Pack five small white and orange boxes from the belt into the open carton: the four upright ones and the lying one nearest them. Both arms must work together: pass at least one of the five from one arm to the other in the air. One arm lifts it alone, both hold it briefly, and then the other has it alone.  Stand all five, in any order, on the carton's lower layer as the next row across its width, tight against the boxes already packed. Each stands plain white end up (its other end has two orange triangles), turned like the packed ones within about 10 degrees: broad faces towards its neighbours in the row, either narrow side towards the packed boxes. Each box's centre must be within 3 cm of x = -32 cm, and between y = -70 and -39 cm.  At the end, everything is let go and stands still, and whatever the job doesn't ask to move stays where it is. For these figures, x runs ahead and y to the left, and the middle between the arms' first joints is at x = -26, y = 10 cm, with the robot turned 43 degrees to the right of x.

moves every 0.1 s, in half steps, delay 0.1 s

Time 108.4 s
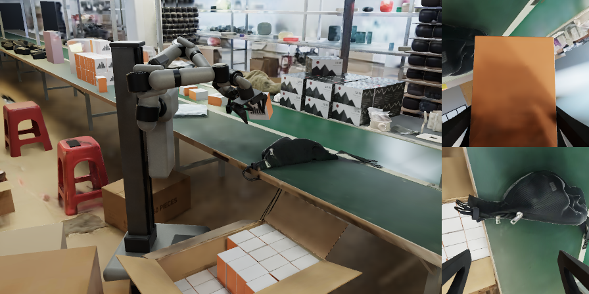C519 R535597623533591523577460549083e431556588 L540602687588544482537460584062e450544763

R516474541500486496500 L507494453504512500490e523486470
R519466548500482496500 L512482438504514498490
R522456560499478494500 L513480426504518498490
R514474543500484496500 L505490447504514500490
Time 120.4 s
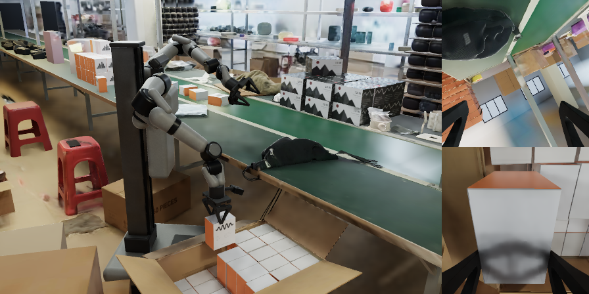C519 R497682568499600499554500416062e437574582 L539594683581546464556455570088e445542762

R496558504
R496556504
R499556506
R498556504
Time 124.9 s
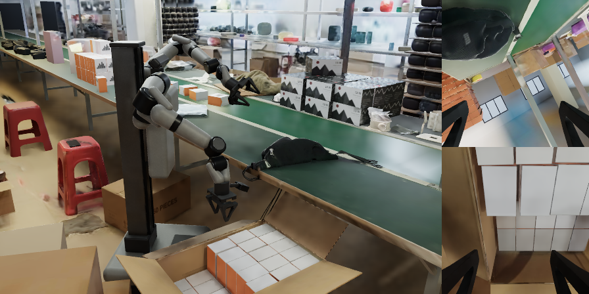C519 R501675563499600498554499416068e437573582 L539594683581546464556455570088e445542762

hold
hold
hold
hold
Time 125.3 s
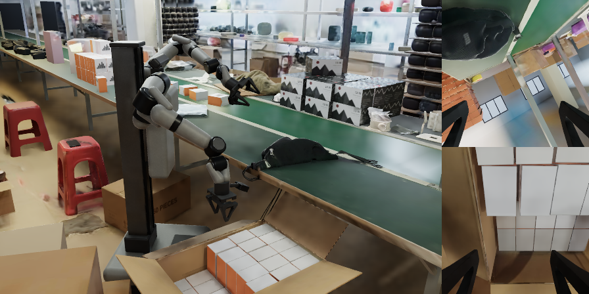C519 R501675563499600498554499416068e437573582 L539594683581546464556455570088e445542762

done
